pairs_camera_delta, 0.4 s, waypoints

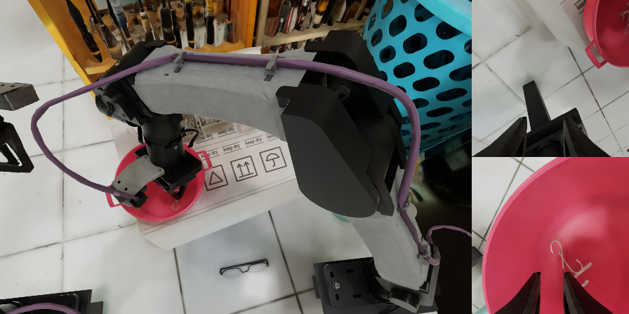R -115 64 497, -4 72 70, -73 -49 47, 16. L -324 10 387, 20 51 84, 94 15 -32, 27. Camera 539, 6 -43 -90

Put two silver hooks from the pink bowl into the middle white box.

R: position x=+2 y=+10 z=+9 rotation rx=-1.0 ry=+0.7 rz=-1.1 | L: position x=-2 y=-3 z=-7 rotation rx=+0.6 ry=-0.9 rz=+0.8 grip=+1
